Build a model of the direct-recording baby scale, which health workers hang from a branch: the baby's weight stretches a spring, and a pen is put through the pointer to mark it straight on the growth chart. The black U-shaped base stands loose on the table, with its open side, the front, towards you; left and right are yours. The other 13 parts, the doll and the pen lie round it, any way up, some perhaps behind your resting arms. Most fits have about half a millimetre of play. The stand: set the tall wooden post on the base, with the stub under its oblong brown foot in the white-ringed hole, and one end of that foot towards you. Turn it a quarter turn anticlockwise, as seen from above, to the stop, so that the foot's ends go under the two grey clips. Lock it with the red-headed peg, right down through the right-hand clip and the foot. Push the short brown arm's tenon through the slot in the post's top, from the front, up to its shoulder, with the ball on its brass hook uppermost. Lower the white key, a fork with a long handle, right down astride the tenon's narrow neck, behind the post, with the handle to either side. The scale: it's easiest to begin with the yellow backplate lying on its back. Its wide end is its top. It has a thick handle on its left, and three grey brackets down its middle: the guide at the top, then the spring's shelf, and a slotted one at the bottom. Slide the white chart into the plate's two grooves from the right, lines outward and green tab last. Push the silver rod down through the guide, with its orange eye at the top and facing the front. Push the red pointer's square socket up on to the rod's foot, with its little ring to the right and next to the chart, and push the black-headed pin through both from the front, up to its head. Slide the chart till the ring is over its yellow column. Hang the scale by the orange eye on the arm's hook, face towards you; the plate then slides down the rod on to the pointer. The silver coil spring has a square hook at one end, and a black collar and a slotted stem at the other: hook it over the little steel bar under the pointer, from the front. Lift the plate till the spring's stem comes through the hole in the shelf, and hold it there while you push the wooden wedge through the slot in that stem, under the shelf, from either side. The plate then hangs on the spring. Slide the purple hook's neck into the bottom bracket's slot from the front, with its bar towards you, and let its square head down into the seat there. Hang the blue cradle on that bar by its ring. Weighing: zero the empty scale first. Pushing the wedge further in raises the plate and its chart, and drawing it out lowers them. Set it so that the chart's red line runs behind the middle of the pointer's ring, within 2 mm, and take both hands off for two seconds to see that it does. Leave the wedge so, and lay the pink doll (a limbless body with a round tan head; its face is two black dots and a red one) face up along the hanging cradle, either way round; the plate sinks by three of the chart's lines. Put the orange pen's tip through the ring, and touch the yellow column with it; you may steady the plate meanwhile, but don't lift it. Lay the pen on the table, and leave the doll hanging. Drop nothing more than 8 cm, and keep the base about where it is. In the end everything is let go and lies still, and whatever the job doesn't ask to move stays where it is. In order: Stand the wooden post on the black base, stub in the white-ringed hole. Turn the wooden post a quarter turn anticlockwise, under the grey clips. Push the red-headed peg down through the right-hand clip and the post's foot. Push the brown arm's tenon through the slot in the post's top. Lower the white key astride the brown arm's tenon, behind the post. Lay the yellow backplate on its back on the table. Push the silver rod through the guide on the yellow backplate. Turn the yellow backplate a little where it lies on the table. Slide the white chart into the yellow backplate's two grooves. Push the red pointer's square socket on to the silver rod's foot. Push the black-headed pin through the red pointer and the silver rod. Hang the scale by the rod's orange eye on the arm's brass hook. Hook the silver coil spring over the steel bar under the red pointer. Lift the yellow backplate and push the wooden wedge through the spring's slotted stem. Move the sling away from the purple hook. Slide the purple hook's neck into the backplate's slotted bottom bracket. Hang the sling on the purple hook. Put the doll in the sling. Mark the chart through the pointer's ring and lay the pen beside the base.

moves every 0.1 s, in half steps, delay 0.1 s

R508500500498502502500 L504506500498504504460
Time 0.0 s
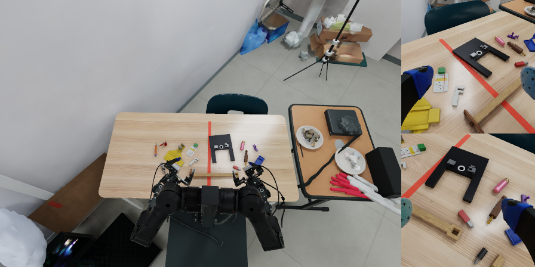C562 R552787348462542582587486547094e571748254 L482776349562523575577498436094e437748260

R516504499 L510512500496506510460
R534506498494506504500 L520526501491514520471
R544508498492508506500 L530536501487520529489e472506539
R546508498492508504500 L540544500486528539500e467514560
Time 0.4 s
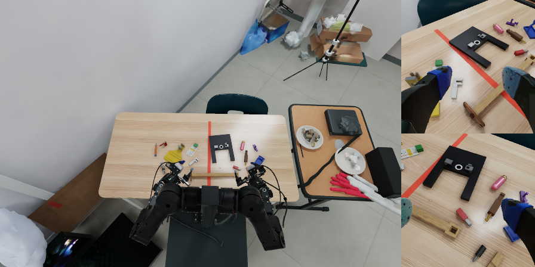C562 R558787348463543583590492544094e574747255 L485784348564541565570504428051e435750266

R544508498492508504500e528480507 L550554498482534545500
R536506498492506504500e530478507 L554556502480538549500
R528508497494504502500 L554558504480540551500
R518506495 L554560506480540551500
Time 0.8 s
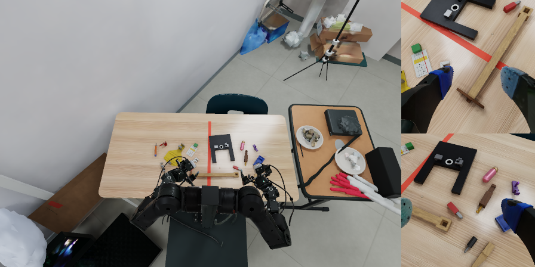C562 R564787349465544582591497541094e577745256 L493796347559569542548511413051e434756281

R514504495496504500500 L556562503478538549500e545544616
R508502498 L556562503478538549500e555532620
R504502498e514486503 L552564504478538551500
Re516484503 L546552504482532541500
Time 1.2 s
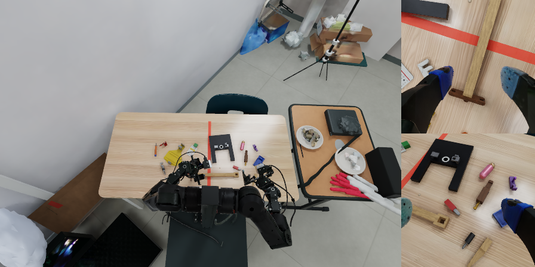C562 R567787349467545583592497539094e578744256 L503809347535592514520507402051e444763301

R496504496 L538542502485526533500
R496504496 L526536503487520529500e545488568
R496502496 L524530501489516523500e537482564
L510526510497510516500
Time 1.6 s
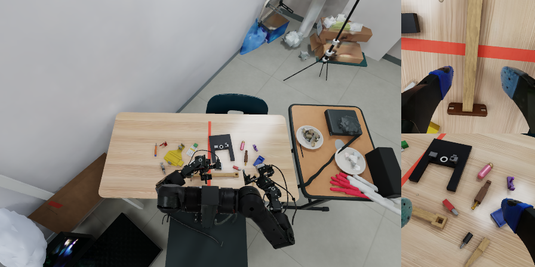C562 R567788348466546582592497539094e579743257 L509817347517598500504499400051e455764314

L508524504498504506500
L504518500
Re510492504 L504512502e495486522
Re510492504 L506504502e493486522
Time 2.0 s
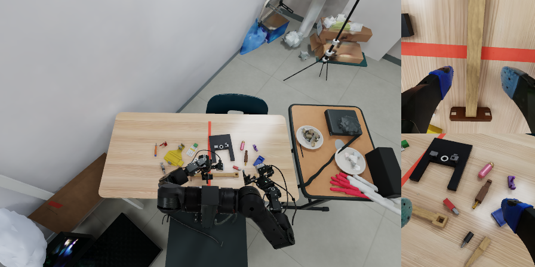C562 R566788348466546582592497539094e580742256 L510821346515599498502497400051e457763318

L498500506
L498498506
L502498504
L502498504
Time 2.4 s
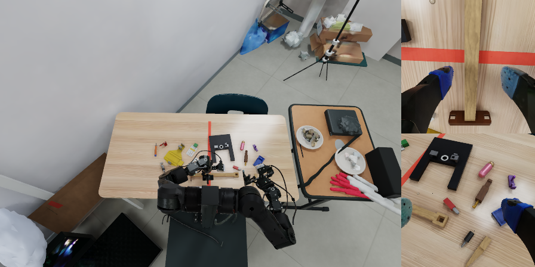C562 R566788348466546582592497539094e580742257 L510821346515599498502497400051e457762320

L502498504
L502498504
hold
hold
hold
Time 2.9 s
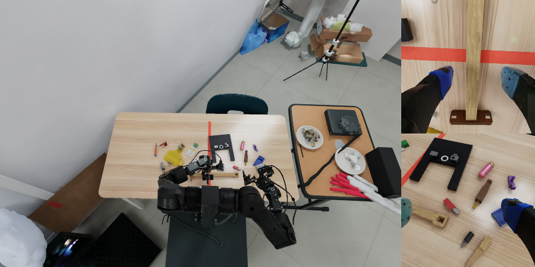C562 R566788348466546582592497539094e580742257 L510821347514599498502498400051e457762320

hold
L502516502502500502482
L504528504502500502482
L508530500500500500490
L504518498
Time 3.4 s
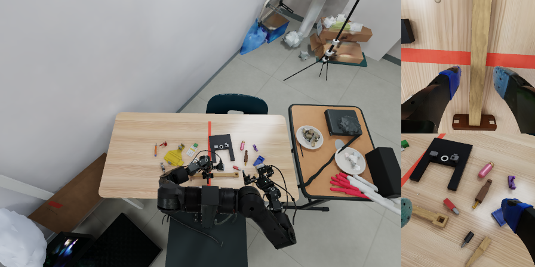C562 R566788348466546582592497539094e580742257 L510825349514599501503500400034e458762320

L502516496e502496508
L504516496e502496508
L502516498
L504514498
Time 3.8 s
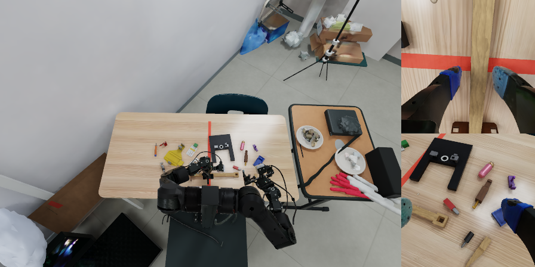C562 R566788348466546582592497539094e580742257 L510828348514599500503500400033e459761321

L504514498
L504516498
L504512496
L504506494500502500467
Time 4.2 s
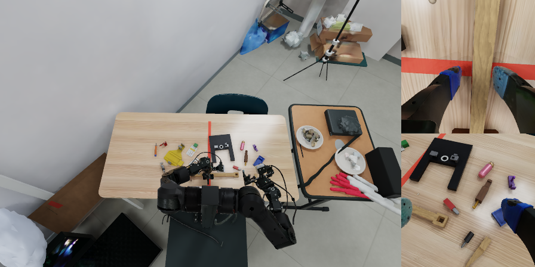C562 R566788348466546582592497539094e580742257 L510830349514599500503500400033e460762321

L502502496500502500467
L504500496498500500482
L504500496498500500483
L504502496500500500483
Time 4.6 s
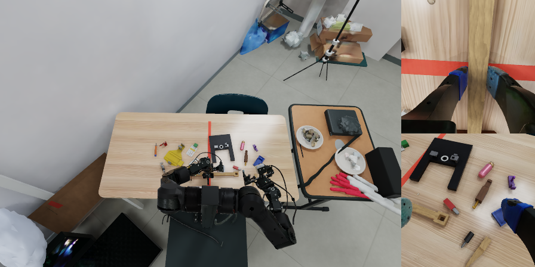C562 R566788348466546582592497539094e580742257 L511830349513599501502500400018e460762321

L502502496500500500483
hold
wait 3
R482498501496498510460 L498470500500500496490
R462494502493496522460 L494440500502500494490
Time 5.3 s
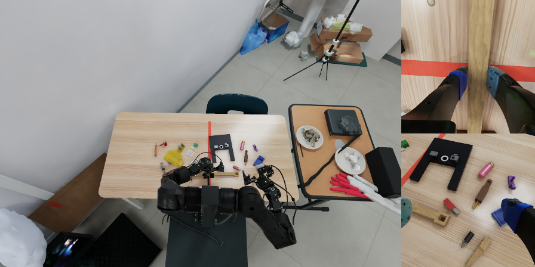C562 R565788348465546582592500539080e580742257 L511829347514599500502500400018e459761321

R458494502493496522468 L492434508506500494490
R450490504493496524487 L483444519513500483490
R440490503491496530500 L473446525519500473490
R434486503490494535500 L461450524519498471490
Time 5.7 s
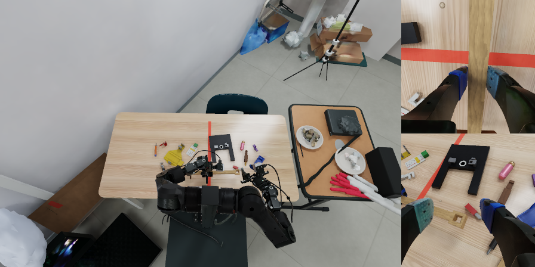C562 R554786348453542578588524541048e580744259 L507817350527596508503508400018e448759318

R434488503490494535500 L467452518519500471490
R436488505492496534500 L469452519519500471490e425462479
R434488503490496535500 L465450520519500469490e429456479
R434488503490496535500e497518516 L461450522521500471490
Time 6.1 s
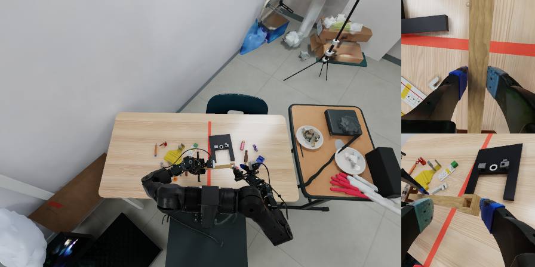C562 R542784349442536573579546540048e579747261 L502809353545587518506518402018e435753313

R436486503490496535500e495520518 L465450522521500471490
R442490503489494531500 L467456518517498475490
R450492504493496526500 L469462517513498479490
R462494504495498520500 L477468513511500481490
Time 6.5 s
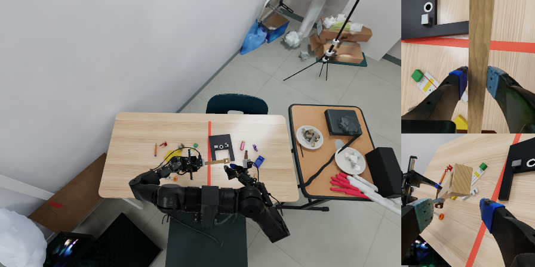C562 R530781349433525570565566539048e578751264 L495800357562573529511528405018e426746308

R478500501495498512500 L486482509508500490490
R482498503496498510500 L492494506
R482498503496500510500 L496496504
R480498501496500510500 L496494504
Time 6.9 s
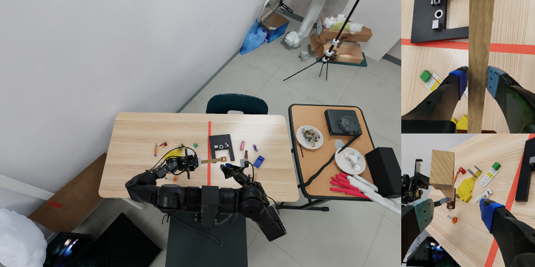C562 R526781350430522568559571537048e576753265 L494799357564571530511530405018e424744307

R484500501496498508500 L496494504e496488508
R486500501496498508500 L496496506e494488508
R486498503496500508500e482514499 L500496504
R484498503496500508500e478514499 L500496504
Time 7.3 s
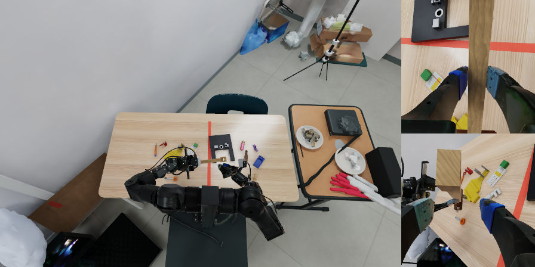C562 R523781349428520567554576536048e574755265 L494799358563571530511530405018e423743307

R490498504500500506500
R498500504
hold
hold
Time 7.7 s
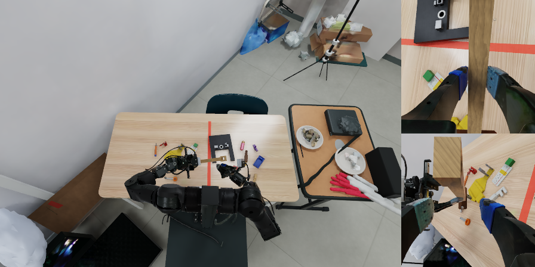C562 R522781349428518567552578535048e572756265 L494798358564570531512531406018e423743307

hold
hold
hold
hold
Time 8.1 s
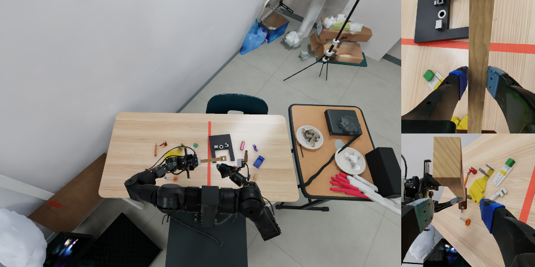C562 R522781350428518567552578535048e572757265 L494798358564571531512531406018e423743307

hold
R488500507498500500486
R479502513498500500486
R475502513500498500493
R484504507
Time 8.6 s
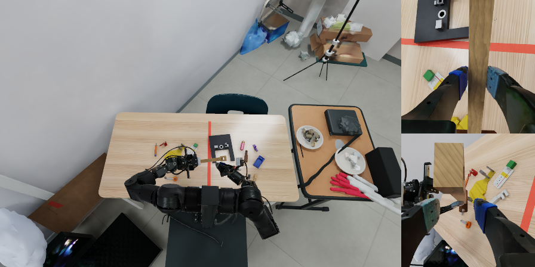C562 R519780352428517567552578536035e571758267 L494798358564571531512531406018e423743307

R488504507
R488506507
R486504509e480512505
R488506509e478512505
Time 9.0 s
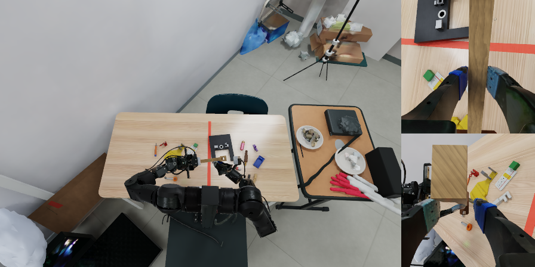C562 R515781353427518566551578536035e568760269 L494798358564571531512531406018e423743307

R490504510
R494504510
R496502506
hold
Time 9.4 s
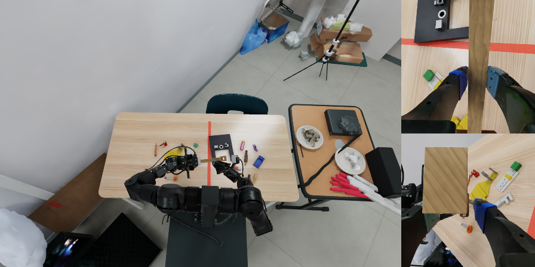C562 R515781355428517567552578536035e566762269 L494798358564571531512531406018e423743307

hold
R498504498
R498504498
hold
hold
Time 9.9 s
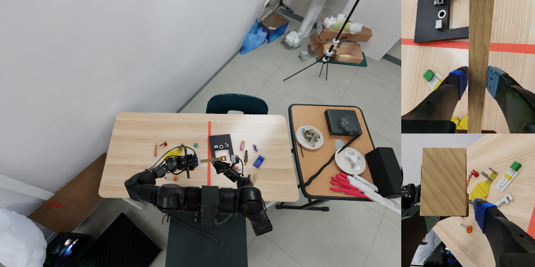C562 R515782355428518567552578535035e566762270 L494798358564571531512531406018e423743307

hold
R496502502500500500495
R490504504500500500495
R488506507
R488506507
R494502506
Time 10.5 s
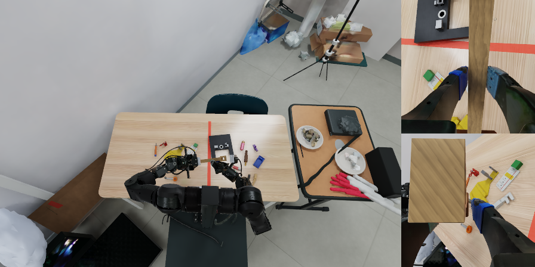C562 R512783356427518566552578535030e565763271 L494798358564571531512531406018e423743307

R498500504500502500470
R500498502500502500470
R500498502500500500483
R502500502500500500483
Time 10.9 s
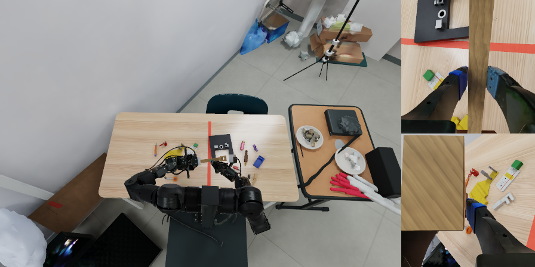C562 R512783356428519567552578535018e564763271 L494798358564571531512531406018e423743307

R502500502500502500483
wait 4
L500500498500500502514
L500500500500500502514
L502500498500500500511
R496494498
R496494498
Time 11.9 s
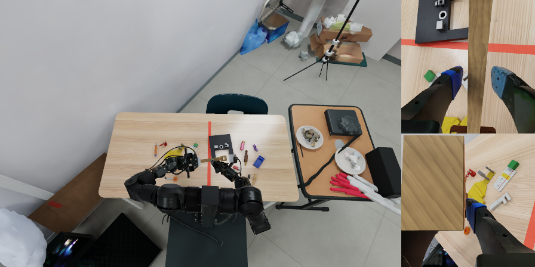C562 R513784357429520567554577534018e564763271 L494798358564570531512531406030e423743307

R498496498
R498496500
L492494496
L486488495
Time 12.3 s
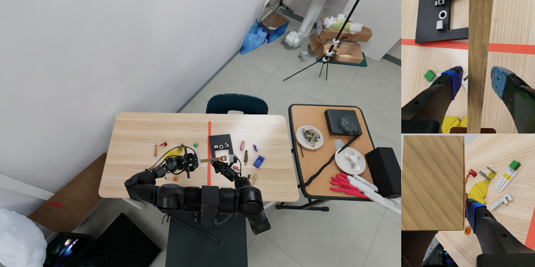C562 R512783356428519567553577534018e564763271 L493797358564571531512531406030e422741307

L475478489
L473470485
R504496508500500496490 L475472485
R509494516500500490490 L481478487
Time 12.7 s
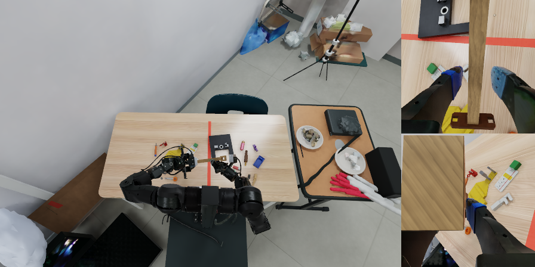C562 R512784356428520567553577534018e564763272 L488793356563571532512531406030e419737305

R516484533499500476490 L488486491
R524478547498500466490 L492490494
R533464569500502454490 L496494494
R540460580497502444490 L498498496
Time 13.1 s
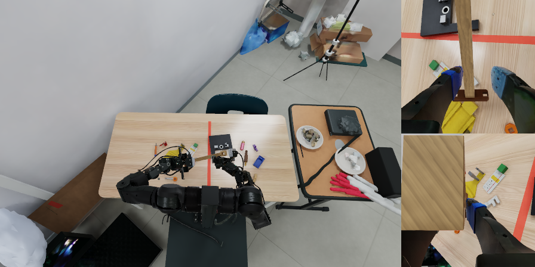C562 R516780365435539565569565531018e567763282 L486790355563571532512532406030e418734303

R544452590499502440490
R542452590499502438490
R546454592497504438490
R548458590495504438490
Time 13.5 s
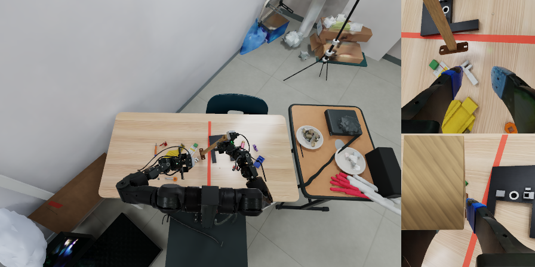C562 R525770384461567564592525529018e570758308 L486790355563571532512531406030e418734303

R542466578498504448490
R535472564498504458490
R524496541497504472490
R519508529499504480490
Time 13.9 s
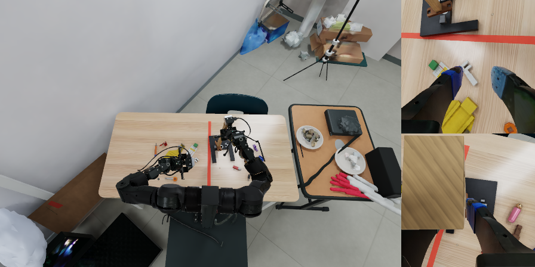C562 R530765395480575563596502528018e569751321 L486790355563571531512531406030e418734303

R511522514498502490490
R506526508
R506520506e510496498
R506518502e512494497
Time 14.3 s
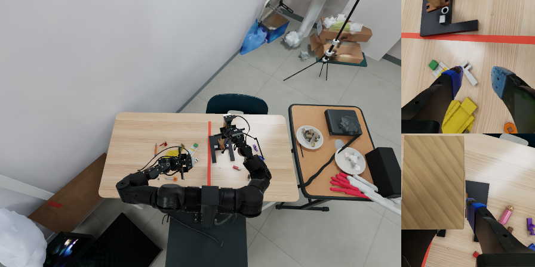C562 R530770396481576562596500529018e568750323 L486790355563571531512531406030e418734303

R510508502
R512500505
R510500506
R510500506
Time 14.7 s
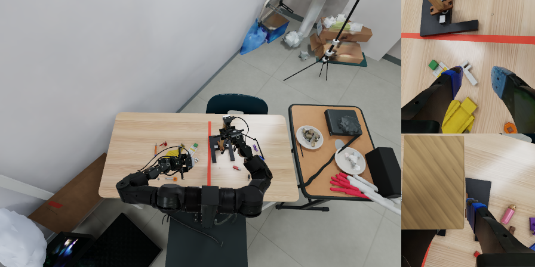C562 R530771396482576562596499528018e569749323 L486790355563571531512531406030e418734303

R508498504
R508498504
R506500504
R504500504
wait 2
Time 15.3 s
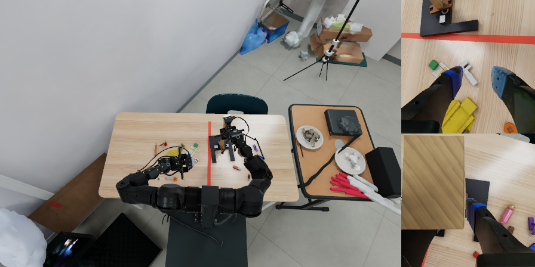C562 R531771396483576562596499528018e570749323 L486790355563571531512531406030e418734303

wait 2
R500502496502500498490
R498504492504500498490
R495508488
R493510486504498500490
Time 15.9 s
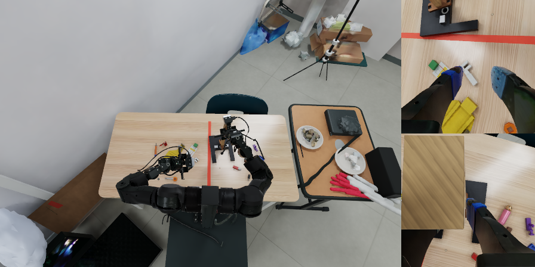C562 R531771396484575564596497527018e570750322 L486790355563571531512531406030e418734303

R498506492
R496502494
R498502496
hold
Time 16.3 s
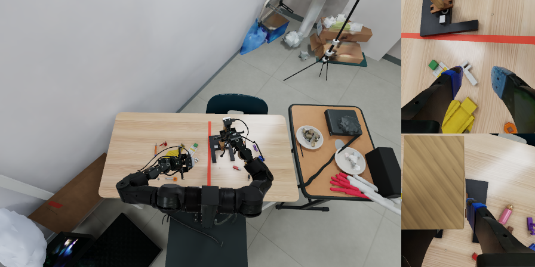C562 R531772395484574565596497527018e570751321 L486790355563571531512531406030e418734303

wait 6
R498502500498500500490
R496504500
R498506500
R500504500
hold
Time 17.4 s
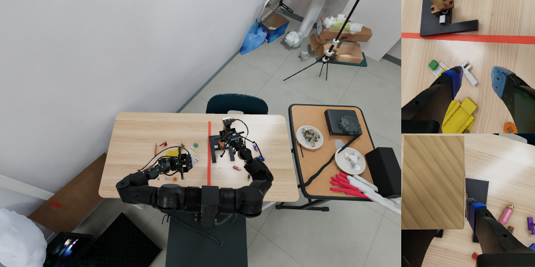C562 R531773395484575565596497527018e570751321 L486790355563571531512531406030e418734303

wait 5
R498496500
R496492500
R496486500
R498486500
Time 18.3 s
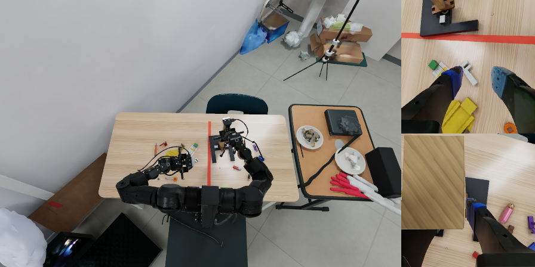C562 R531772394485575564596497527018e570750321 L486790355563571531512531406030e418734303

R498496500
R498506502
R500506502
R500506500
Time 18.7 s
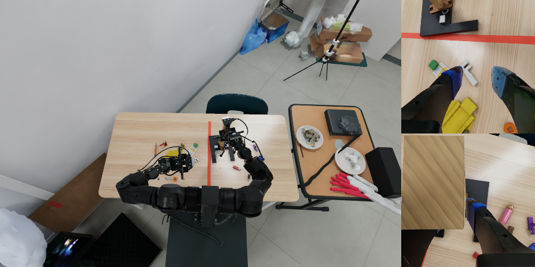C562 R530772395484575564596497527018e570750321 L486790355563571531512531406030e418734303

hold
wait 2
R500504500
R500508500
R500508498
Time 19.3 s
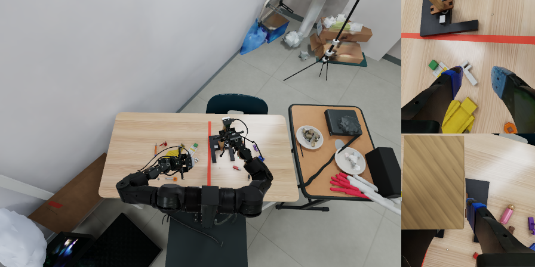C562 R530773395484575565596497527018e570751321 L486790355563571531512531406030e418734303

R500506500
R500504500
hold
R500506500
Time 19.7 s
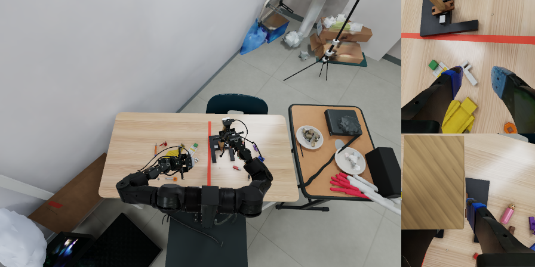C562 R530774395484575565596497527018e570751321 L486790355563571531512531406030e418734303

R500508502
R500512500
R502510502
R502506500
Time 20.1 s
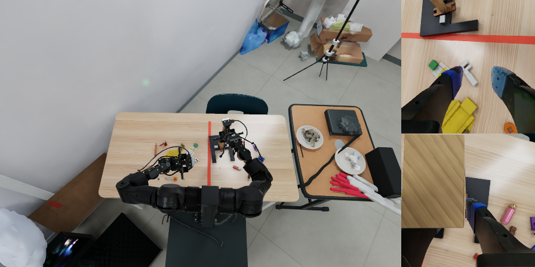C562 R530775395484574565596497527018e570751320 L486790355563571531512531406030e418734303

R502506500
R502506500
R502506498
R502506498
R502506498
R502506498
R502506498
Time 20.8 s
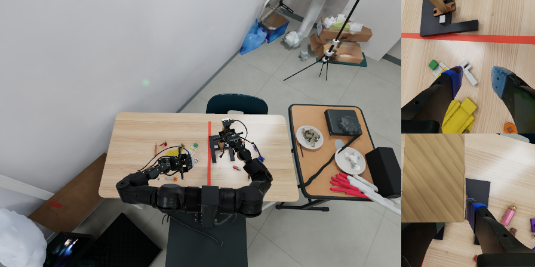C562 R530775395484574565596497527018e570752320 L486790355563571531512531406030e418734303

R502506498
R502504498
R502504498
R502504498
R500504498
R500500500
R500500500500500500490
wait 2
R498500498500486500490
R498500498500470500490
R502500500500466502490
